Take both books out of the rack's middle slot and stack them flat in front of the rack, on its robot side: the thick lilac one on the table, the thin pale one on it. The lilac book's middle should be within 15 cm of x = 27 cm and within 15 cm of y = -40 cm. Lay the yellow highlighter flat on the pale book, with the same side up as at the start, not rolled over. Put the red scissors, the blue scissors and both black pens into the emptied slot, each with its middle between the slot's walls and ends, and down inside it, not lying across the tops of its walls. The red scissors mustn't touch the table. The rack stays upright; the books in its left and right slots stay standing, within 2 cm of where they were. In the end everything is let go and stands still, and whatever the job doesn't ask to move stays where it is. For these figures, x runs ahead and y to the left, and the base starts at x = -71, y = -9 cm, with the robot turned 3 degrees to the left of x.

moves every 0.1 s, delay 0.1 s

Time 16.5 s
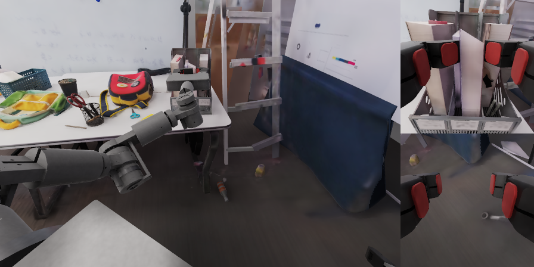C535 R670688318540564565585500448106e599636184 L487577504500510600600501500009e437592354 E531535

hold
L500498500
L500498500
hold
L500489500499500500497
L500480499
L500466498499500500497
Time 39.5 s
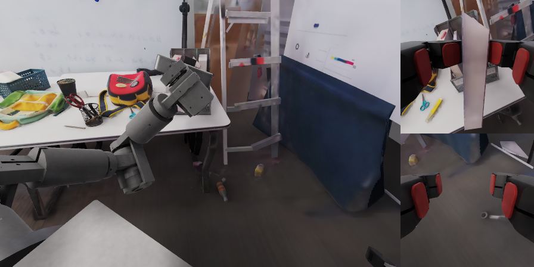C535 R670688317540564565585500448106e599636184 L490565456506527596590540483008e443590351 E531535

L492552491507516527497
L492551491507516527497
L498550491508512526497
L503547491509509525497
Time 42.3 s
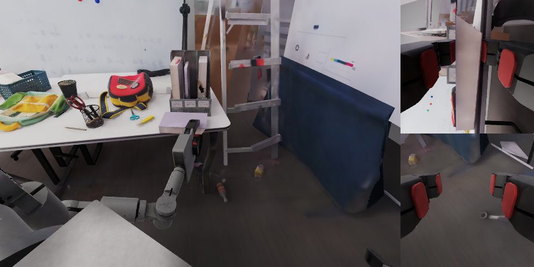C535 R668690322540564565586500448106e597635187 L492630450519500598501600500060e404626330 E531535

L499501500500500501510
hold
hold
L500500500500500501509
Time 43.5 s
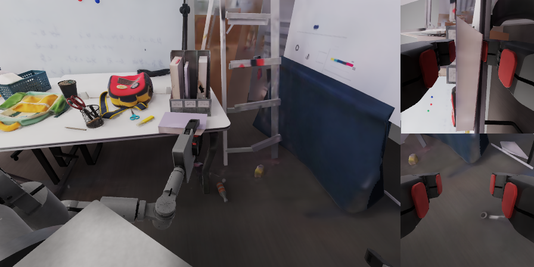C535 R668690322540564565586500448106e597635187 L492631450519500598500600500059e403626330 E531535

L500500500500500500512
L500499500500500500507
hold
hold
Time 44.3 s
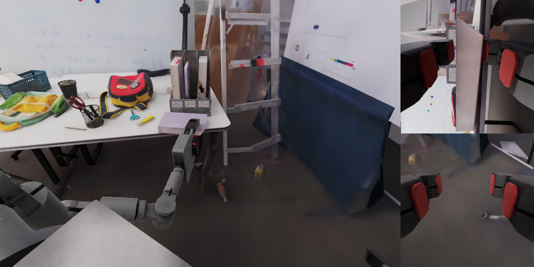C535 R668690322540564565586500448106e597635187 L492631450519500598500600500060e403626330 E531535

L500500500500500500512
L500500500500500500507
hold
hold
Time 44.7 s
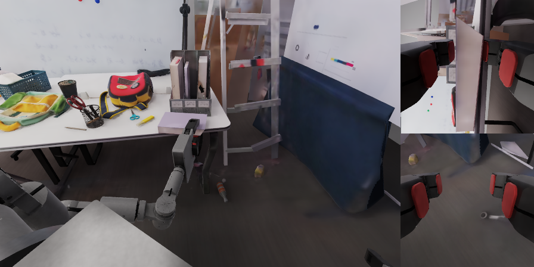C535 R668690322540564565586500448106e597635187 L492631450519500598500600500059e403626330 E531535

L500500500500500500510
L500500500500500500508
hold
hold
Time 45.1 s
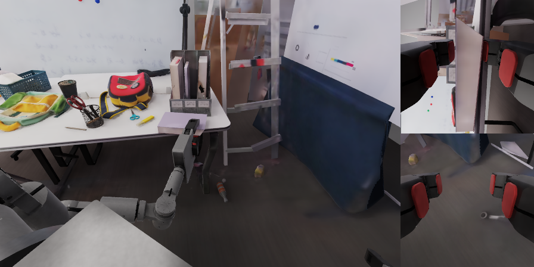C535 R668690322540564565586500448106e597635187 L492631450519500598500600500059e403626330 E531535

L500500500500500500510
L500499500500500500509
hold
hold
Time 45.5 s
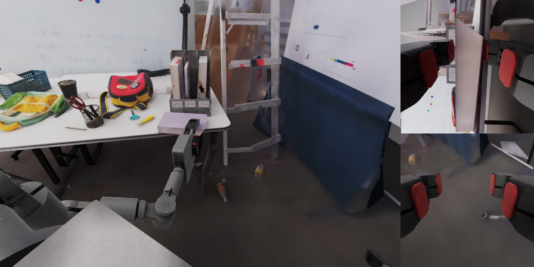C535 R668690322540564565586500448106e597635187 L492631450519500598500600500060e403626330 E531535

L500500500500500500510
L500500500500500500511
hold
hold
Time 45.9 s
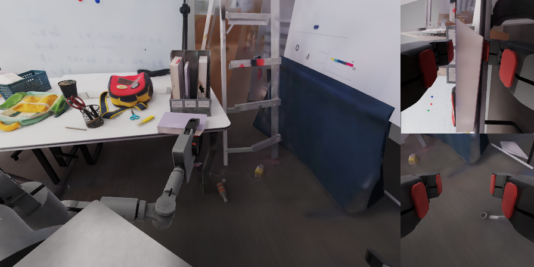C535 R668690322540564565586500448106e597635187 L492631450519500598500600500063e403626330 E531535

L500500500500500500508
L500500500500500500509
hold
hold
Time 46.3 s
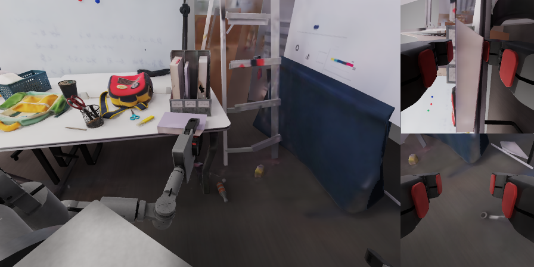C535 R668690322540564565586500448106e597635187 L492631450519500598500600500065e403626330 E531535

L500499501500500500506
L500500501500500500513
hold
hold
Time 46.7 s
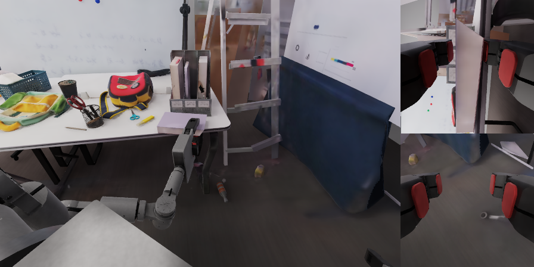C535 R668690322540564565586500448106e597635187 L492631450519500598500600500064e403626330 E531535

L500499500500500500507
hold
hold
L499500500500500500505
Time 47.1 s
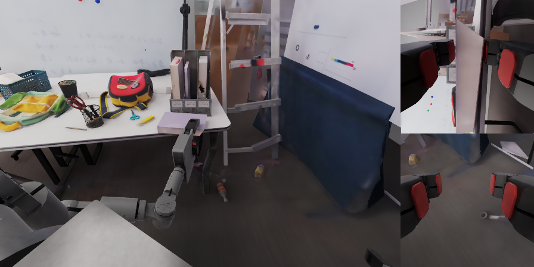C535 R668690322540564565586500448106e597635187 L492631450519500598500600500064e403626330 E531535

L500500500500500500507
L500501497500500500505
L499501495500500500506
L498501491500500500521
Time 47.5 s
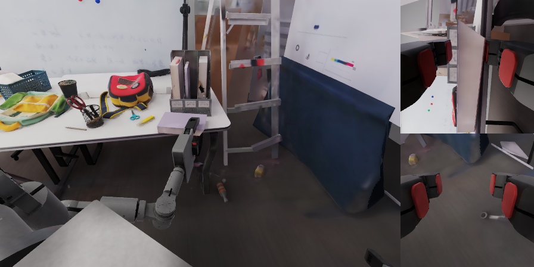C535 R668690322540564565586500448106e597635187 L492630450519499598500600501069e403627330 E531535

L497501487500500500525
L496501480500500501521e496509481
L495500475500500501528e495511477
L495498477
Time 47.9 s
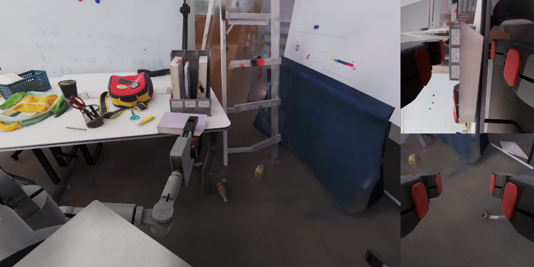C535 R668690322540564565586500448106e597635187 L490630444519499598500600501106e402629325 E531535

L497495480
L495488473500499497500
L494481466500498494500e503512470
L495467477500494482500e525514468
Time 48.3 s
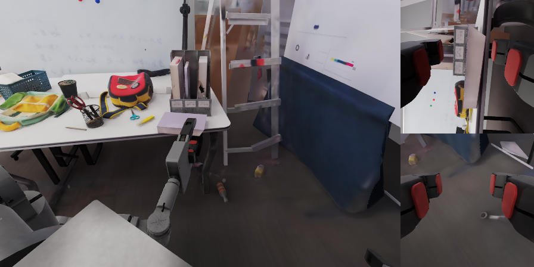C535 R668690322540564565586500448106e597635188 L488626433518498598503600501106e402632319 E531535

L498455490500490471500
L499449505500490466500
L499446516501490464500
L499448530500492465500
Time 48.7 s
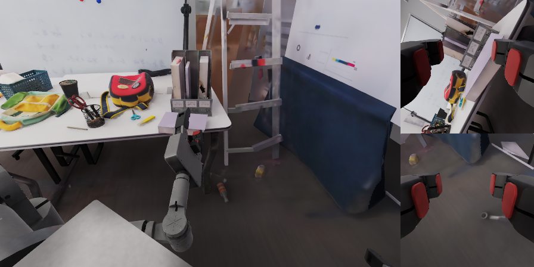C535 R668690322540564565586500448106e597635187 L487608430503493600543590504106e419634311 E531535

L498452539499494467500
L498458546498496470500
L498462552497497473500
L498466555496498475500e526464543
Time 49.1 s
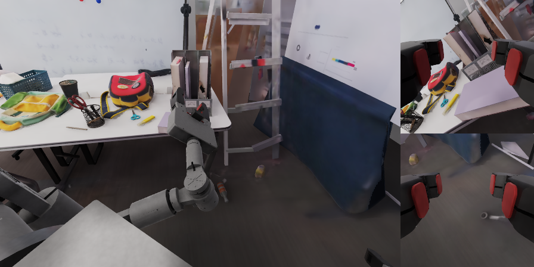C535 R668690322540564565586500448106e597635187 L486589448491497600579561509106e438626320 E531535

L496470556495499475500e518460546
L498471556495499476500
L498469557495499476500
L497474551495499478500
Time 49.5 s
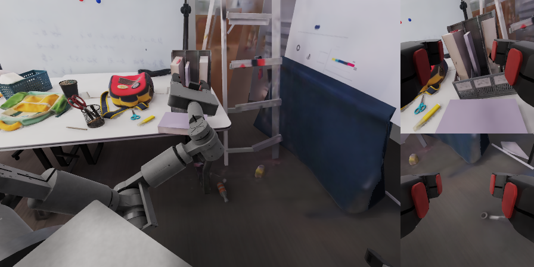C535 R668690322540564565586500448106e597635187 L483576472489507599595529509106e447610337 E531535

L500475544496499480500e505453533
L500480532497499485500e499462527
L499489521498499490500
L498491510500499496500
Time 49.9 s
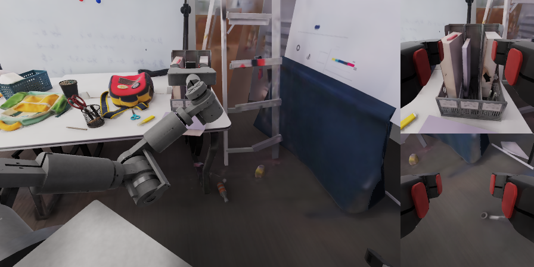C535 R668690322540564565586500448106e597635187 L483566489490514598599504509106e451594348 E531535

L500498502
hold
hold
hold
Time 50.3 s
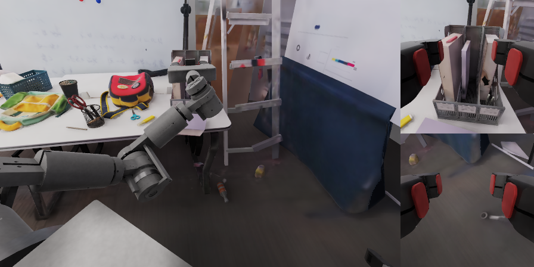C535 R668690322540564565586500448106e597635187 L483565491490515598600502510106e451591349 E531535

L501508506501500500460
L502515511503500499460
L503520514505501499500
L502523516505501500507
L501519519504500501492e487502507
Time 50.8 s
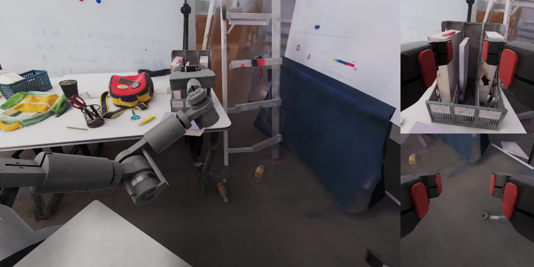C535 R668690322540564565586500448106e597635187 L484573496491510599600500509066e448594349 E531535

L499515522503500500500e490494510
L497506522501500500514
L496502521
L497500518
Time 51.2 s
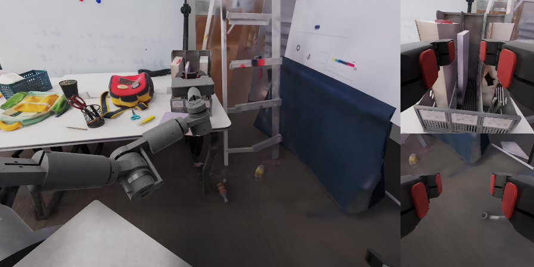C535 R668690322540564565586500448106e597635187 L483580504491508599600501509054e444593352 E531535

L497498515501500500512
L498499514501500500506
L500498515
L500498515500500500513
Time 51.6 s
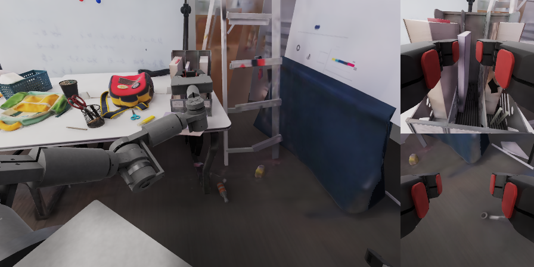C535 R668690322540564565586500448106e597635187 L482580511490507599600501510055e444587355 E531535

L501497515500501500506
L501497509500501499460
L500498502500500499460
L500499500500500500488
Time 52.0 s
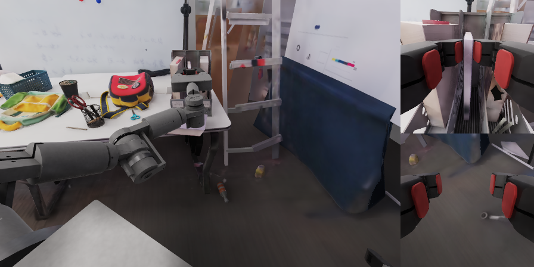C535 R668690322540564565586500448106e597635187 L482580516491507599600501509015e445582357 E531535

hold
L500499499
hold
L500499497
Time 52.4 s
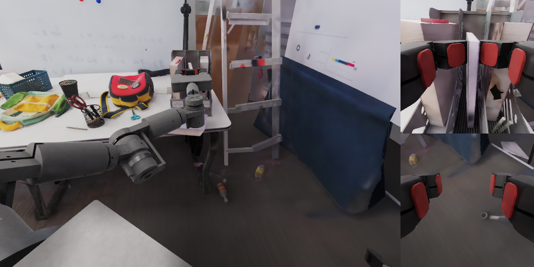C535 R668690322540564565586500448106e597635187 L482580516491508599600501509002e445582356 E531535

L500497495
L500495492
L500493491
L501488490500501500499
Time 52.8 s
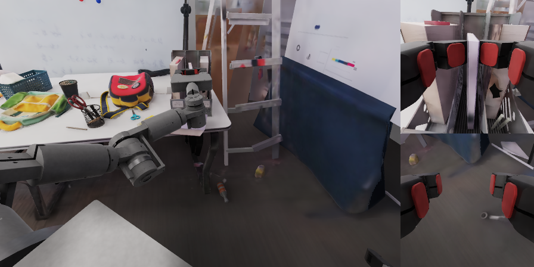C535 R668690322540564565586500448106e597635187 L482579514491508599600501509002e444585356 E531535

L503484489499504500499
L504482489499505500499
L503483490499504500499
L501491494
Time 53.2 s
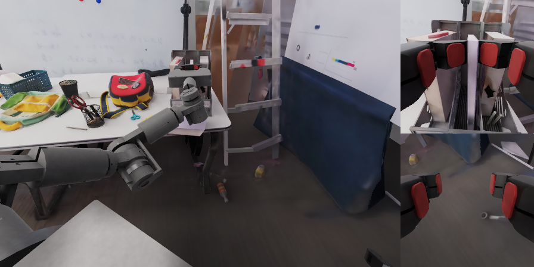C535 R668690322540564565586500448106e597635187 L483572509496509600600501504002e442589355 E531535

L500498498
hold
hold
L500498500
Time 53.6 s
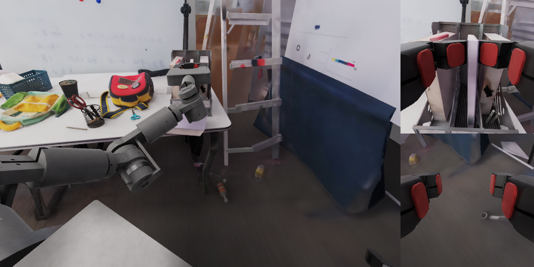C535 R668690322540564565586500448106e597635187 L483571508497510599600501503002e442589355 E531535

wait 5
L500491499
L500481499499500500499
L500467499498500500499
L500455498498500500499
L501454488494501499499
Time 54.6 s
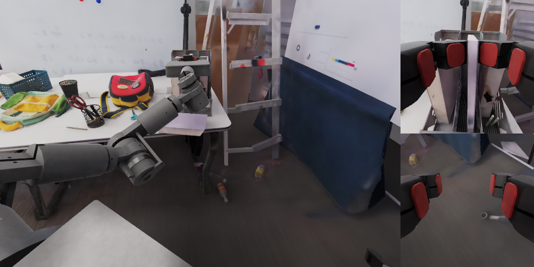C535 R668690322540564565586500448106e597635187 L483561508497512599600502503002e444582356 E531535

L501457479490501499499
L501466468487500500499
L502473460485499500499
L503483451489498502499
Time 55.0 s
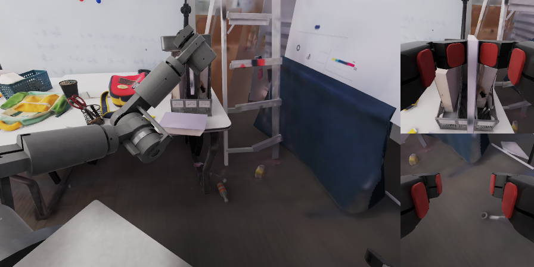C535 R668690322540564565586500448106e597635187 L482545498497527596600501503002e451565357 E531535

R500497500 L504489445493498504499
L504498444495498506499
L506504444497498508499
R500504500 L512522456501504517499e501531498
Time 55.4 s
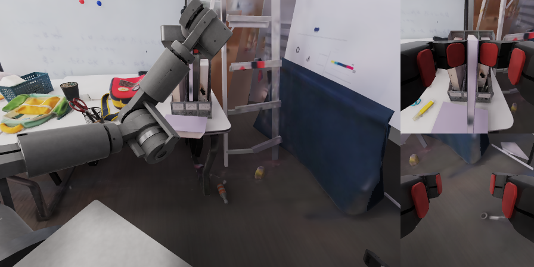C535 R670695322540564566586500448106e599638187 L486548474492536593600508506002e460565352 E531535

R501504500 L516540468503510525499e487551504
R500503500 L520548479505514529499
L519557487504515530499
L520557489505515531499
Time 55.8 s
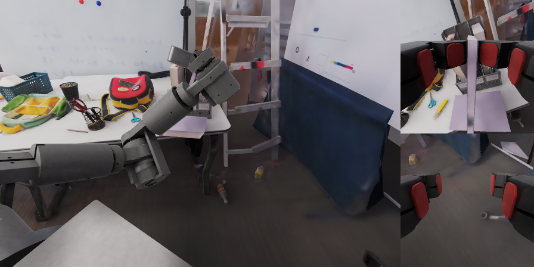C535 R670696322540564565586500448106e599638187 L494564461495529596590543492002e456584351 E531535

L520556489505514531499
L519555492505510529499
L521551493506508527499
L522549495506504524499
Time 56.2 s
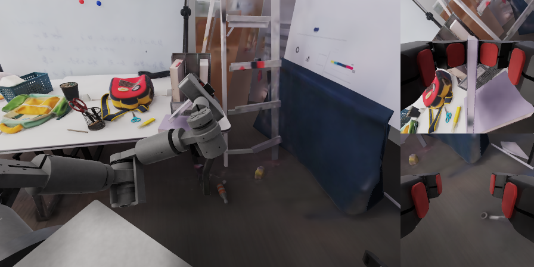C535 R670697322540564565586500448106e599638187 L503586457503521598561577482002e444601350 E531535

L522549497507501522499e509524477
L518543498507500520499e511524474
L515540498505500518499
L512536500505500514499
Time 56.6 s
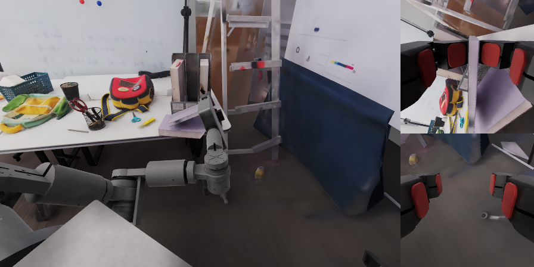C535 R670697322540564565586500448106e599638187 L512605456501512599531594489002e445610343 E531535

L510534500505500513499e507513481
L508530500504500512499e509513479
L506530500503501511499
L504525501503500508499
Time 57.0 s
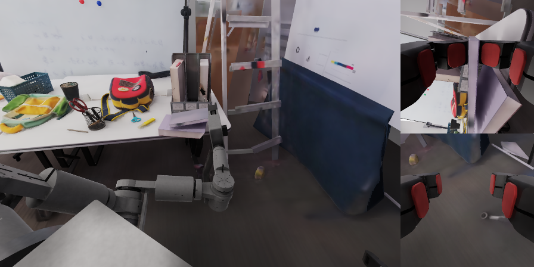C535 R670697322540564565586500448106e599638187 L516618456499504600512599496002e449614336 E531535

L502521501503500507499
L502518501502500506499e506504488
L502517501502500505499e508504487
L502510499501500503529
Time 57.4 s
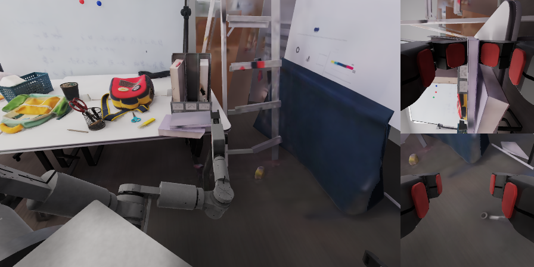C535 R670697322540564565586500448106e599638187 L517626457499500600500600500002e452615333 E531535

L500502497500500500529
L500500494500500499540
L499501492500500500519
L499500485500500500527
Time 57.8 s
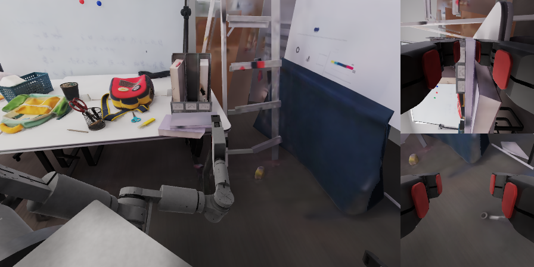C535 R670697322540564565586500448106e599638187 L517628455499500600500600500042e452616331 E531535

L500500479500500500525
L500501476500500500540e498512483
L499502474500500500540e498513480
L500501479500500500513
